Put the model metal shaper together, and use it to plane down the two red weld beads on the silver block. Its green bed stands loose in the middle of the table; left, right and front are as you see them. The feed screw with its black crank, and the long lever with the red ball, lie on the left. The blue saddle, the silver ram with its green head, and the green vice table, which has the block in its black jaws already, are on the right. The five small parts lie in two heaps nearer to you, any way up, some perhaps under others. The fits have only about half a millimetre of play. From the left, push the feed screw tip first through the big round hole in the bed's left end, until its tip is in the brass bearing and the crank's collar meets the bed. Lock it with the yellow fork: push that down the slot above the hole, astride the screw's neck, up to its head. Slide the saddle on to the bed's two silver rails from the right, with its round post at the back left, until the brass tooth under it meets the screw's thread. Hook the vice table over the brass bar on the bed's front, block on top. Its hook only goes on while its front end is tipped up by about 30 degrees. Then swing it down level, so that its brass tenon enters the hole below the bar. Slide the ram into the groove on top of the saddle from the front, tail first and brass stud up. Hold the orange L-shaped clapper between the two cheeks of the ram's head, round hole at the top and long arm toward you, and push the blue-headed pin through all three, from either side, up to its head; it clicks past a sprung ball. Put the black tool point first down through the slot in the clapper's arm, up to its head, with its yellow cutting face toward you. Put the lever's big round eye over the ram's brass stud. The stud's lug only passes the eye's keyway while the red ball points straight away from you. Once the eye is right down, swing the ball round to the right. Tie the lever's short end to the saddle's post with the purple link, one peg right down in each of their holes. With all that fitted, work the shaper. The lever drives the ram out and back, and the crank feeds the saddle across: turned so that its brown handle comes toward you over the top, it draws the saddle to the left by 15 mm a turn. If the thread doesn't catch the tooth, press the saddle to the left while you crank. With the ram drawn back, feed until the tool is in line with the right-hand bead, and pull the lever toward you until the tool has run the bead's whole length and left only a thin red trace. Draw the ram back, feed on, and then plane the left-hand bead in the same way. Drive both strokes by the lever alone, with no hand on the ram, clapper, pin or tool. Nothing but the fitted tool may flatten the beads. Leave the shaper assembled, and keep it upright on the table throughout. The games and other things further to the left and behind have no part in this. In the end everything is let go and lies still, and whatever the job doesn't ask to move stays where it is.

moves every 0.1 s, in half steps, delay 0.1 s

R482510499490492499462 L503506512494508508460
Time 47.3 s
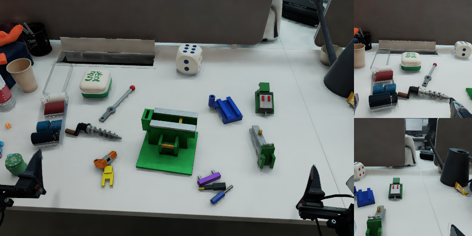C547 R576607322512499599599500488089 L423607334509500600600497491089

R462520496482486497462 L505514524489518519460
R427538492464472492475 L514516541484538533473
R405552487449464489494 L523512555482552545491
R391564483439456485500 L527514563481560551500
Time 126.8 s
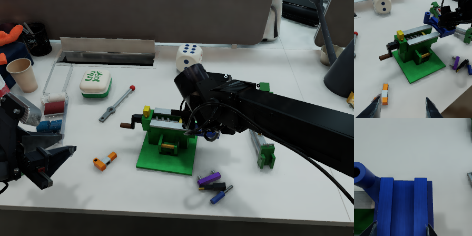C547 R521623367510577563599502483046 L451598331560543567577492436043

R518498495
R524498499499504490490
R530498496499506486490
R532498496499506484490
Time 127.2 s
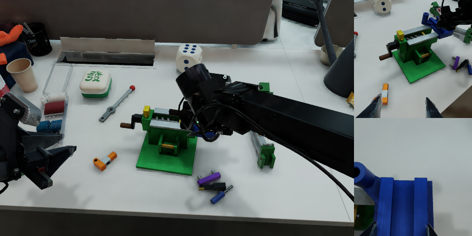C547 R519623367504577563599507485046 L451598331560543567577492436043

R532498496499506484490
R532498496499506484490
R532498496499506484490
R532498496499506484490
R530498496499506486490
R528498497499506486490
R522500497499504490490
R512500501
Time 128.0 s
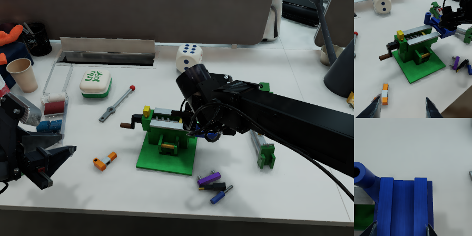C547 R521623366508578562599502484046 L451598331560543567577492436043

R508498506
R504498504
R504500504
R502500504
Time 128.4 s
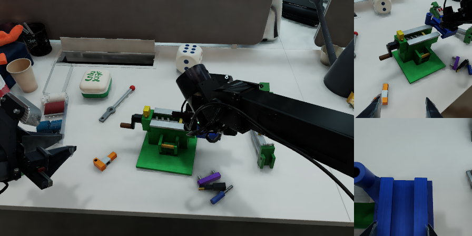C547 R522623366509578562599501484046 L451598331560543567577492436043

R500498504
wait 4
R494498502
R490496501
R488498501
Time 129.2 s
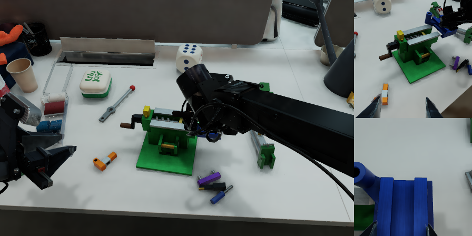C547 R522623366510577563599501484046 L451598331560543567577492436043

R490504499498500500490
R492506498
R488506499
R486504499
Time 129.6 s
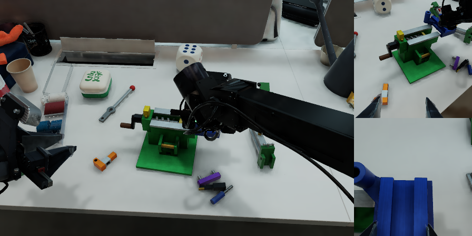C547 R521622367511577563599500483046 L451598331560543567577492436043

R484504499
R484504499
R484504499498498506490
R484504499498498506490
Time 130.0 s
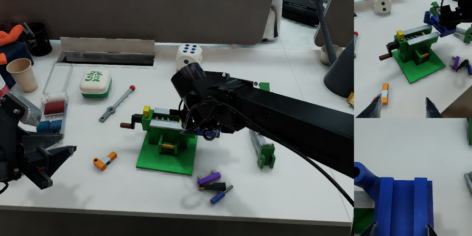C547 R521622367512577563598498483046 L451598331560543567577492436043

R484504499498498506490
R484504499498498506490
R484502499498496506490
R486500499498496504490
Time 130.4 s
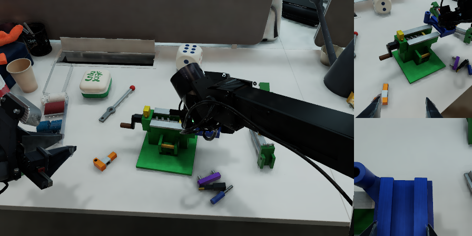C547 R521622367513577563598498482046 L451598331560543567577492436043

R486502499498496504490
R488502499498496504490
R488500499498496506490
R488500499498498506490
R488502499
R488502499
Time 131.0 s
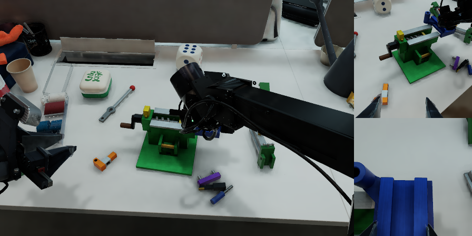C547 R521622367513577562598498482046 L451598331560543567577492436043

R488500499
R488502499
R488502499
R496502498
R502502496
R506502496
R510500496
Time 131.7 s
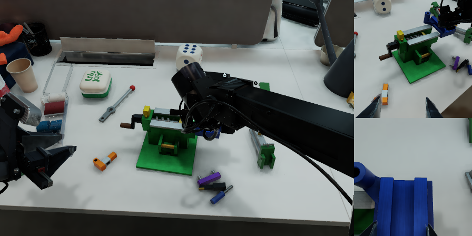C547 R521623367512577562598499482046 L451598331560543567577492436043

R512500495
R516498495
R514498497
R522500499501502490490
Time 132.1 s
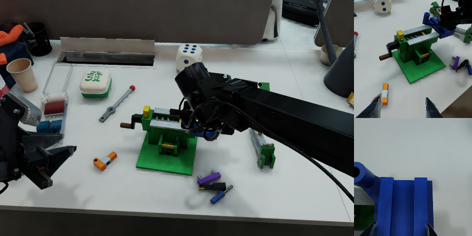C547 R520623367506578562599505484046 L451598331560543567577492436043

R528498497501504488490
R528498497501506488490
R532498496499506488490
R532498496499506488490
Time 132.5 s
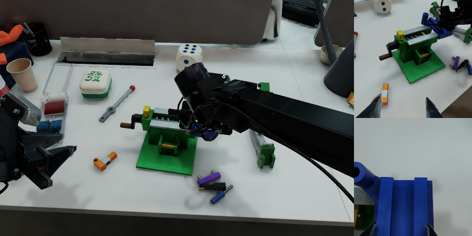C547 R519623367504578562599506485046 L451598331560543567577492436043

R532498496499506486490
R530498496499506488490
R530498496499506488490
R524500497499504490490
R516500499500504494490
R504502502
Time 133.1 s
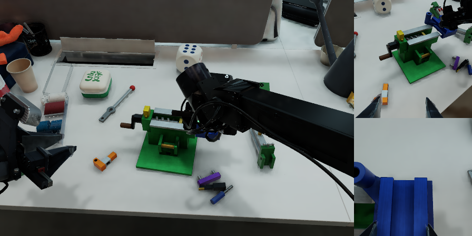C547 R522623366508578562599502484046 L451598331560543567577492436043

R502500506
R500500506
R500500504
R500500504
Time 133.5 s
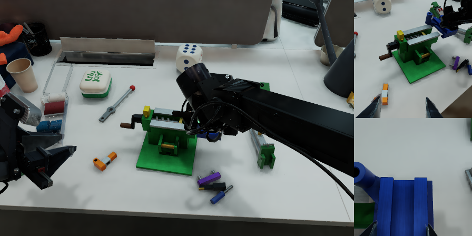C547 R522623366510578562599501484046 L451598331560543567577492436043

hold
hold
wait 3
R494500502
R490500503
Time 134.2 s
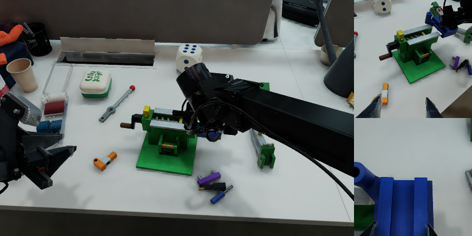C547 R522623367510578562599501483046 L451598331560543567577492436043

R488498503
R490498501
R492500498
R488500499
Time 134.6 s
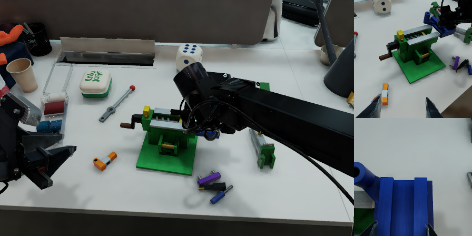C547 R521623367510578562599500483046 L451598331560543567577492436043

R486500499
R484500499
R484500499498496504490
R484500499498496506490
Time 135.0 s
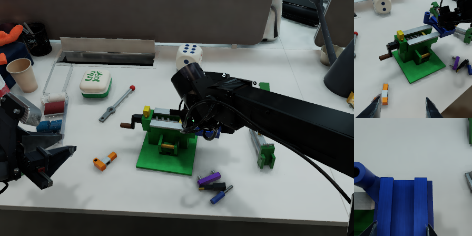C547 R521623368513577562598498482046 L451598331560543567577492436043

R484500499498496506490
R484500499498496506490
R484500499498496506490
R484500499498496506490
R486500499498496506490
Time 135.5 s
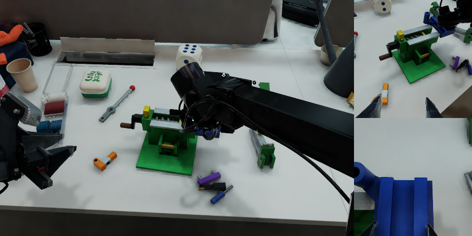C547 R521623368513577562598498482046 L451598331560543567577492436043

R486500499498498506490
R486500499498498506490
R486500499500498506490
R488500499500498506490
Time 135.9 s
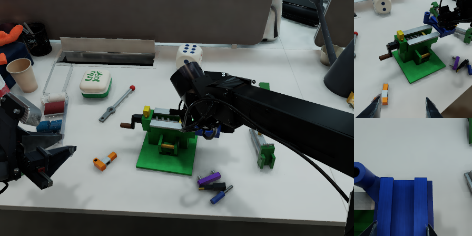C547 R521623368513578562598498482046 L451598331560543567577492436043

R488500499500498506490
R488500499500498506490
R488500499500498506490
R488500499
R488500499500498506490
R488500499
R494500498
R500500496
R506500496
R508500494
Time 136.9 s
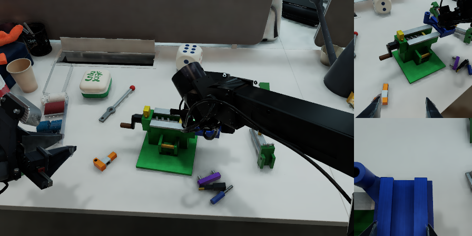C547 R521623368512578562598499482046 L451598331560543567577492436043

R512500493
R514498493
R512498493
R510498496500500494490
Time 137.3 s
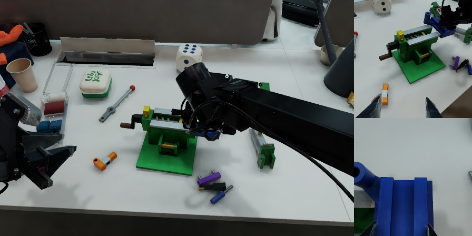C547 R521623367508578562598503483046 L451598331560543567577492436043

R514498497500500492490
R514498497500500492490
R514498497500500492490
R514498497500502492490
R514498497500502494490
R516498497500502494490
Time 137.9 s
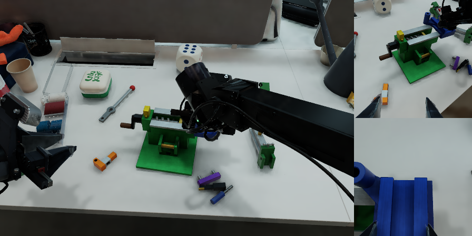C547 R520623367507578562599504484046 L451598331560543567577492436043

R518500497500502492490
R518502499500504492490
R516502499500504494490
R512500499
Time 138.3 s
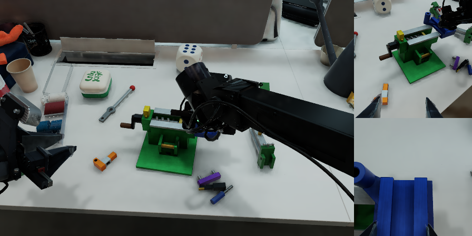C547 R521623367508578562599503484046 L451598331560543567577492436043

R506500500
R506500502
R504498502
hold
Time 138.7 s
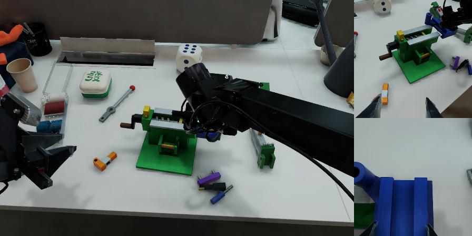C547 R522623366509578561599501484046 L451598331560543567577492436043

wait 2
R496498504
R492496504
R490496504
R490500504
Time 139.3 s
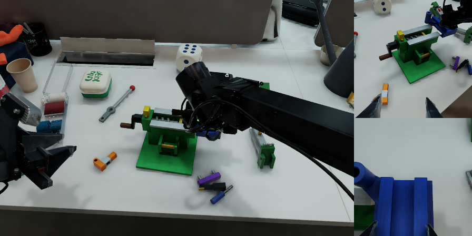C547 R522622367510578562599501483046 L451598331560543567577492436043

R490506503
R490506503
R488504503
R484504503
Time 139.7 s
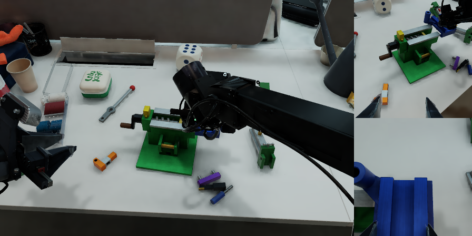C547 R521622367511578562599500483046 L451598331560543567577492436043

R486504503
R486502503
R488500503
R490502503
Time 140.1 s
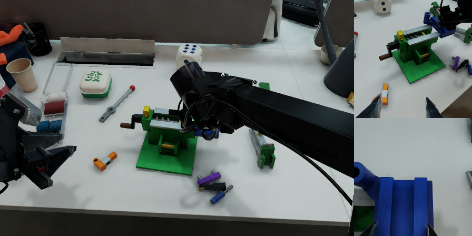C547 R521622367511578562599499483046 L451598331560543567577492436043

R490500503
R490500503
R492500504
R494500502
R496500502
hold
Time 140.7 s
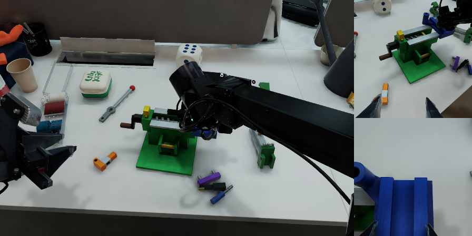C547 R519623367510578561599500484046 L451598331560543567577492436043

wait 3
R498500500500498504490
R496502500500494508490
R486500503500494508490
R482500503
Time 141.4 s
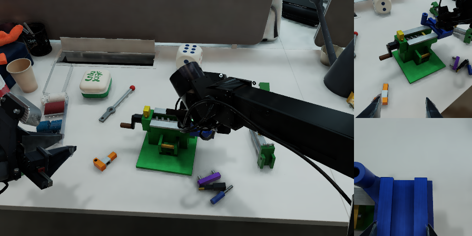C547 R518623367507578562599504485046 L451598331560543567577492436043

R470498504
R462498506
R458500508
R458500508
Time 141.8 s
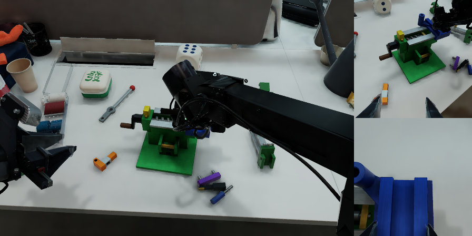C547 R515623368507579562599502486046 L451598331560543567577492436043

R456498508
R458500506502498506490
R464500506502498506490
R468500506
